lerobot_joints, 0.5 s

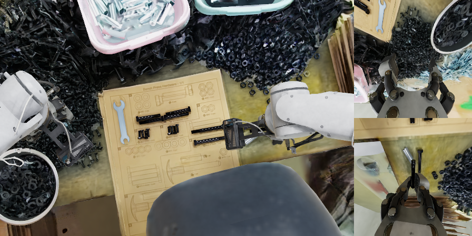R joints -13 -36 -17 -110 -36 -17 64, 298 -220 59, 0 0 -100, 100 -8 0, 8. L joints -38 -59 67 -99 89 -35 17, 396 275 166, 0 0 -100, -50 86 0, 79. Camera 179 34 1242, 16 -3 -99, -21 -98 0
{"right_j1.pos": -12.8, "right_j2.pos": -35.6, "right_j3.pos": -17.2, "right_j4.pos": -110.2, "right_j5.pos": -36.2, "right_j6.pos": -17.3, "right_j7.pos": 63.7, "right_grip.pos": 7, "left_j1.pos": -37.8, "left_j2.pos": -58.8, "left_j3.pos": 67.5, "left_j4.pos": -98.7, "left_j5.pos": 88.9, "left_j6.pos": -34.6, "left_j7.pos": 17.1, "left_grip.pos": 66}

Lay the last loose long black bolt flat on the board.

{"right_j1.pos": -15.0, "right_j2.pos": -50.4, "right_j3.pos": -12.4, "right_j4.pos": -100.9, "right_j5.pos": -32.3, "right_j6.pos": -15.3, "right_j7.pos": 68.9, "right_grip.pos": 0, "left_j1.pos": -37.8, "left_j2.pos": -58.8, "left_j3.pos": 67.5, "left_j4.pos": -98.7, "left_j5.pos": 88.9, "left_j6.pos": -34.6, "left_j7.pos": 17.1, "left_grip.pos": 66}
